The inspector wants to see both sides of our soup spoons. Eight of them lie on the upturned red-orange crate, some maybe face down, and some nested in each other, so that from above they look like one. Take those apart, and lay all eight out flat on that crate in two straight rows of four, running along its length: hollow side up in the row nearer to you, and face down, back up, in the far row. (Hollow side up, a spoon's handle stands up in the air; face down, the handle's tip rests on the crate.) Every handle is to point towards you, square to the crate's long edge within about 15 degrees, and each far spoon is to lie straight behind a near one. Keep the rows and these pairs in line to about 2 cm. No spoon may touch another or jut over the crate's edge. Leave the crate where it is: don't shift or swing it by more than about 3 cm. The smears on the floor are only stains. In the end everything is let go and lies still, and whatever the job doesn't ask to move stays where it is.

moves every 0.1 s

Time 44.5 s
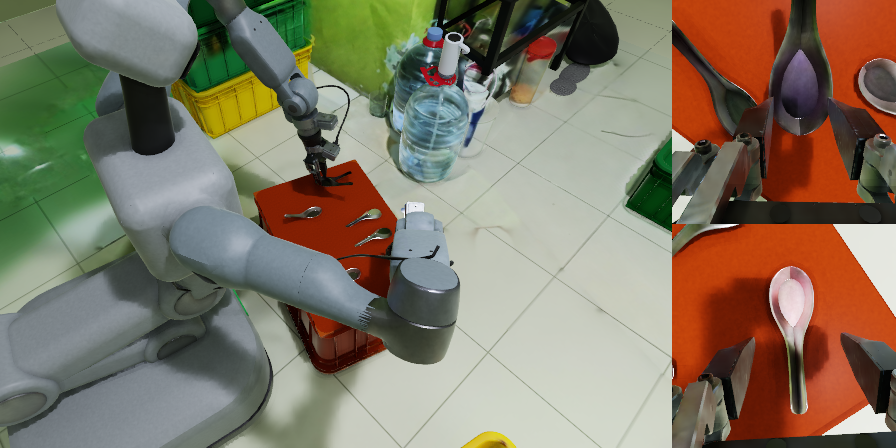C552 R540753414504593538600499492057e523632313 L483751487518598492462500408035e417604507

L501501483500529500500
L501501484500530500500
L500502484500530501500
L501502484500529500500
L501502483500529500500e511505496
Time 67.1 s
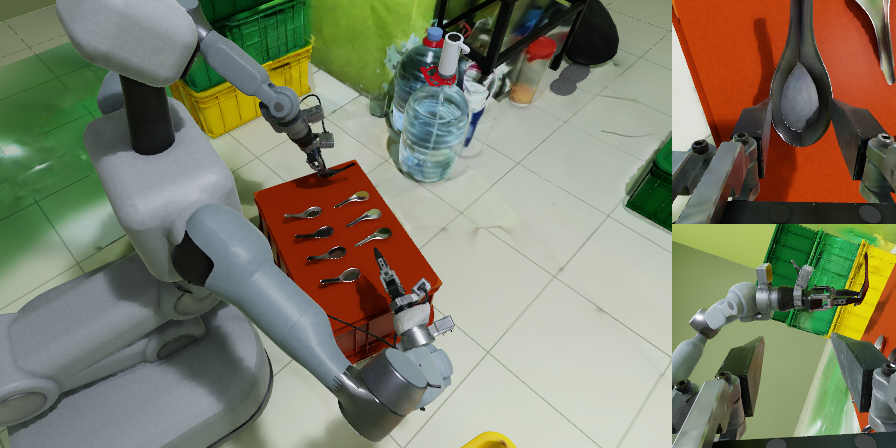C552 R519725404463483591527592528045e511666297 L485753497538592505513500401037e387634523

R509502492508501502500
R506499494504502501500 L499501501
R506498495503502501500e484515492 Le503495499
R504500496 Le503495499
Re502498501
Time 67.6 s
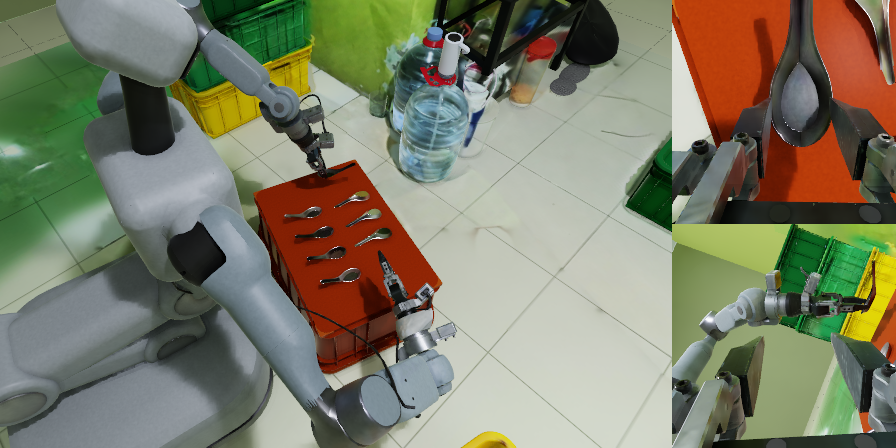C552 R522726402464477590525591533045e500680292 L485753497538593505513500401037e388632523

Re507493502
Re509490502
R499501499e509489502
Re509489502
Re509489503
Re509489503
L501499499500503498490
L502497497500506497490
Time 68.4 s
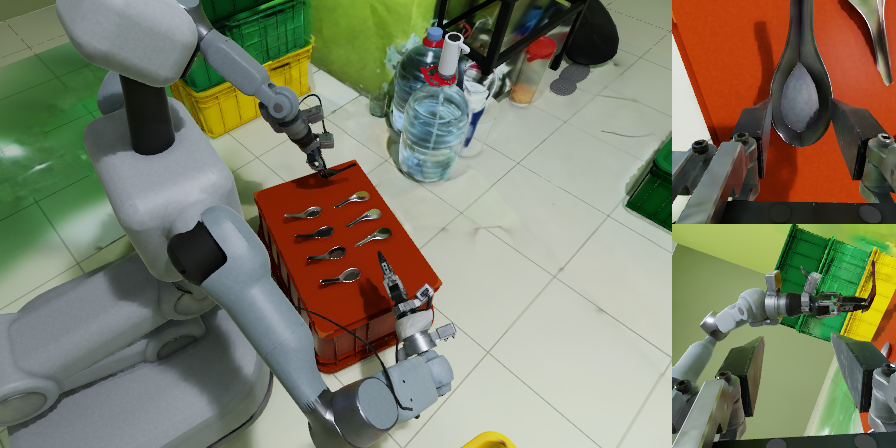C552 R522726402464477590525591533045e499681292 L486753496539592504510500400037e387632523

L503495492501512493490
Re503497501 L506492488502517489490
Re504495501 L505492483502521486490
Re505495501 L507490482503523484490
Re505495501 L506490481505523484490
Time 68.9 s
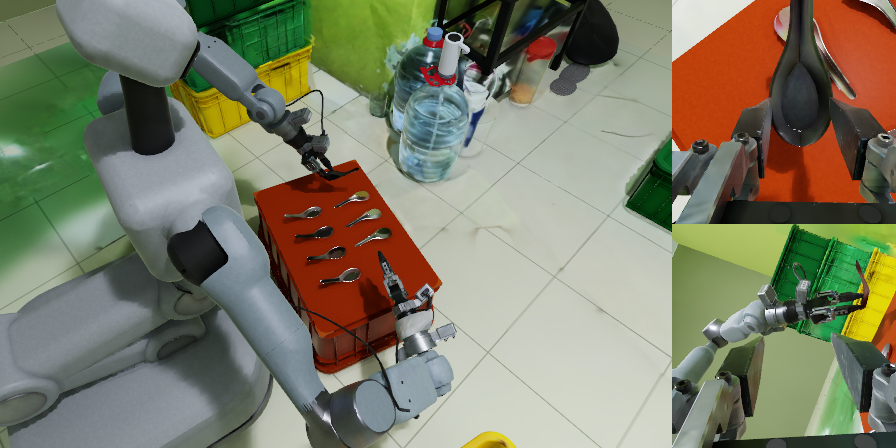C552 R522726402464477590525591533045e498682292 L490747489560580491475508404036e378634523

Re505495501 L508489481506523483490
Re505495501 L508489480506523483490
Re505495501 L507490483507522483490e489511500
Re505495501 L507491483509521483490e492513500
Re505495501 L509490482509520482490
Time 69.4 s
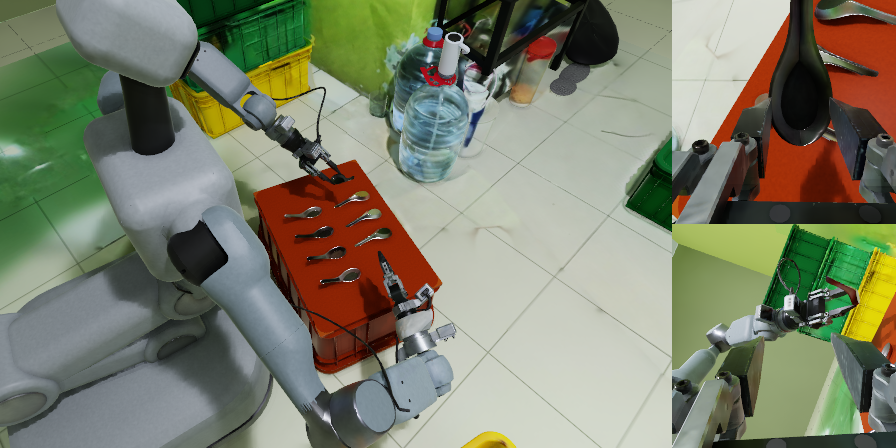C552 R522726402464477590525591533045e498682292 L496740478575560472444535425036e373637523

Re505495501 L511488481510520481490
Re504495501 L510490482511520481490
Re504495501 L510491481511519481490
Re504495501 L510491481511518481490e510514502
Re504495501 L511489480512517481490e509516501
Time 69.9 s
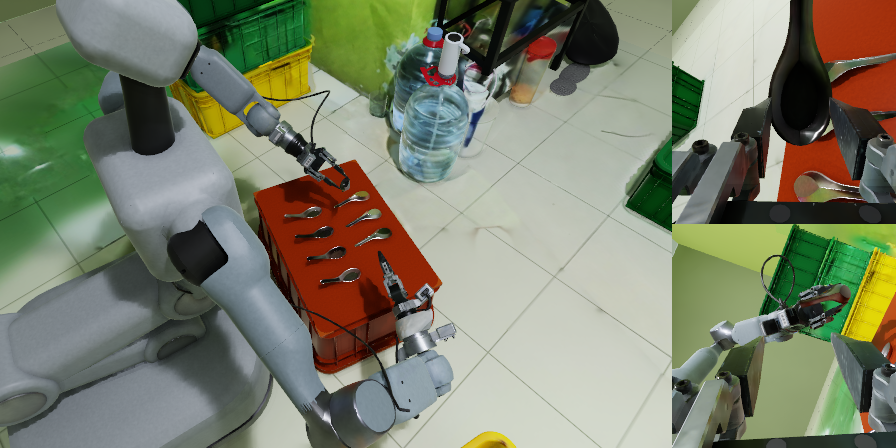C552 R522726402464477590525591533045e498682292 L501734467579540454441569458036e379641523

Re504495501 L513487481513516480490
Re504495501 L513486479513517479490
Re504495501 L513487479513517479490
Re504495501 L514487479514515479490e516514500
Re504495501 L514486478514515479490e515515499
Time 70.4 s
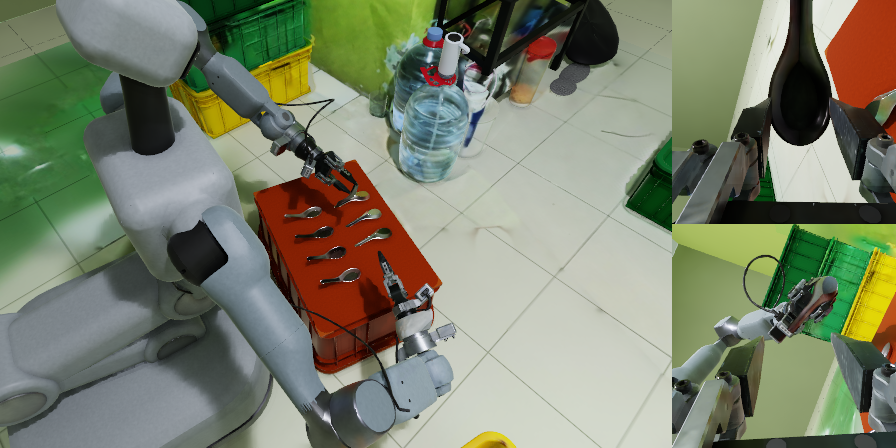C552 R522726402464477590525591534045e498682292 L507726455574524438465594495036e388646524

Re504495501 L515484478514515478490
Re504495501 L516484478515515478490
R497499506e504496501 L516484477515515478490
R495497513e503497501 L516483476515515478490
R488491528 L515484478513514480490e520507496
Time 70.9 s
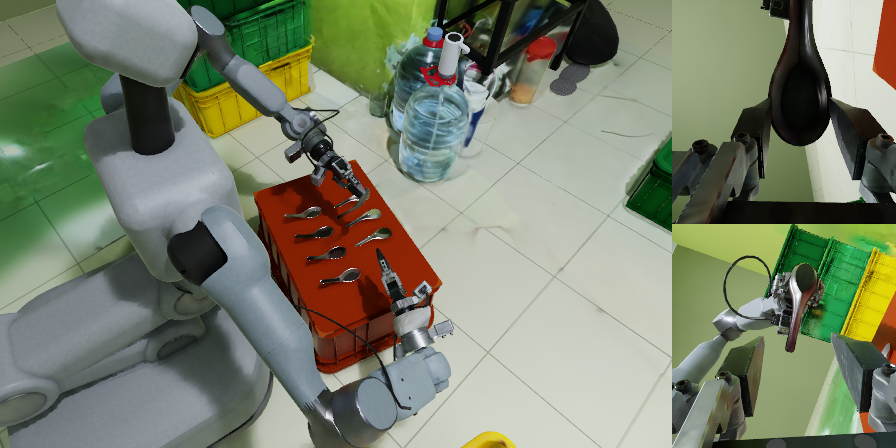C552 R520726405465477591525591533045e499682293 L514718442561517423506596526036e400649523

R484487540 L514484481512513482490e517507496
R480483546 L511489488508508488490
R480482546 L508492493505505492490
R484484539 L504497498502502496490
R486486533e497512506 L504497500
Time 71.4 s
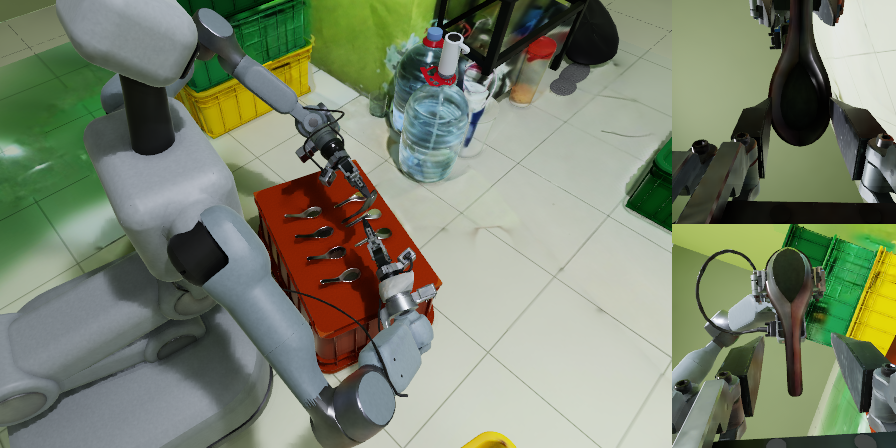C552 R512720425464477591525591533045e500685295 L517715437555516418524591534036e405650522

R491490524e497510504 L501499501
R492492517
R495496510
R497496506
R499497503
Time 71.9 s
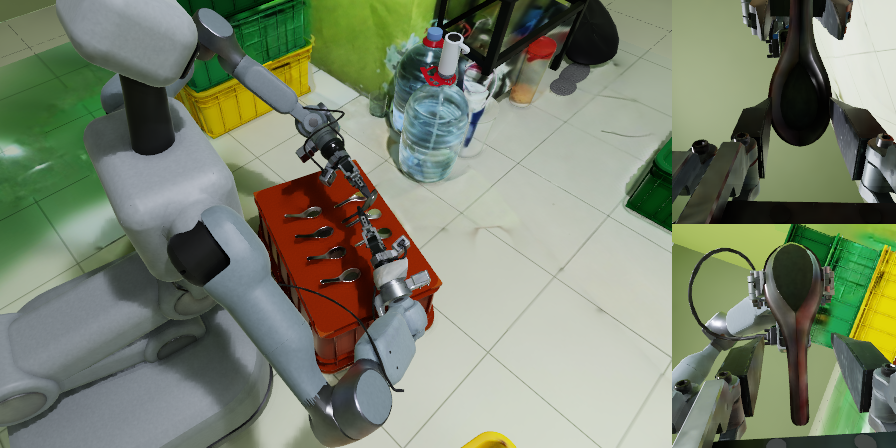C552 R509719432464477590525591533045e499688297 L517714437555516418525591534036e405650522

R500497502
R501497502500500500463
R501498501500500500463
R500498500500500500473
R500499500500500500491
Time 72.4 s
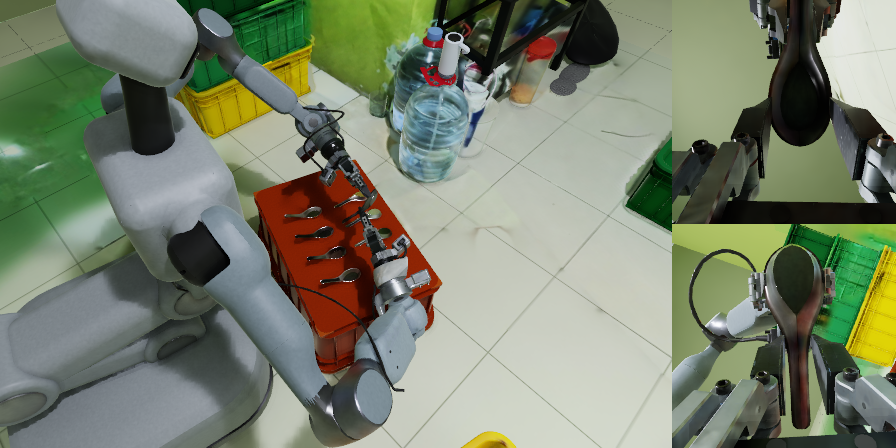C552 R509718432464477590525591533018e499688297 L517714437555516418525591534036e405650522

R500499500500500500491
R500499500500500500491
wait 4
L500500501500500500523
L500500501500500500523
R502502496500501499490 L497499505500500500518
R504503493499501499490 L494498508500500500506
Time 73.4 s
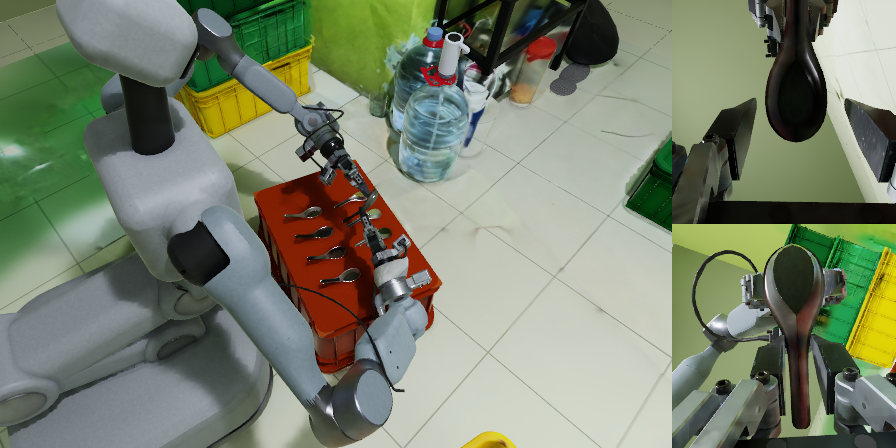C552 R510718431465477591525591533018e499687296 L517714438555516418525591534057e403650522

R507509489493502497490 L488497517501500501500
R509514488489504495490 L483495523501499502500
R511516490483506491490 L481496530503495507500
R509519494479508489490 L480498530504492511500
R509516496477508488490 L481498527505487516500e450487502
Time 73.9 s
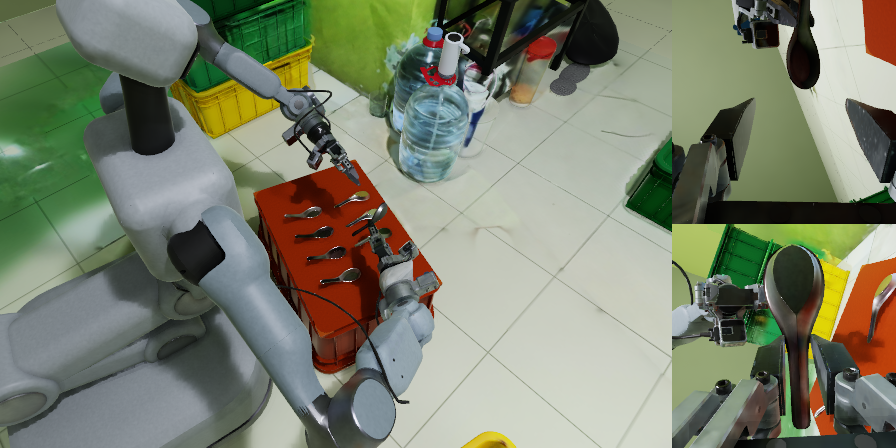C552 R517727427474509596541591503018e499674288 L509715453561528426509591541058e389644524

R506517498476508489490 L481501523506484521500e450488500
R506515500475509489490 L480497518503484521500
R507513501475509489490 L481495518502484521500
R506512501476508489490 L481500520500483522500
R507513501476508489490 L482500520498482521500
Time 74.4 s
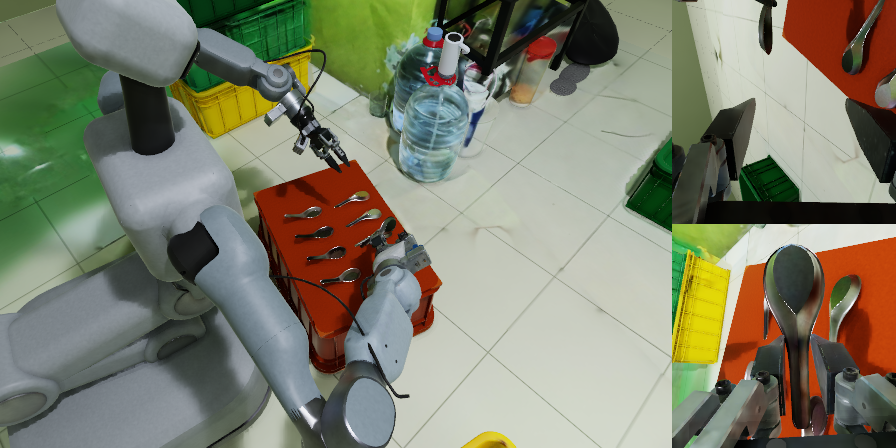C552 R523738425498556583554571454018e499663284 L499716466564556448458583538058e369639522

R507514501475508490490 L482502522496482521500
R507512502475508491490 L482501522495482520500
R508512503476509490490 L483501525493480519500e483504496
R509513503476509490490e518549542 L483502525491479518500e484507496
R507515503476509492490e520551553 L483502525488478517500
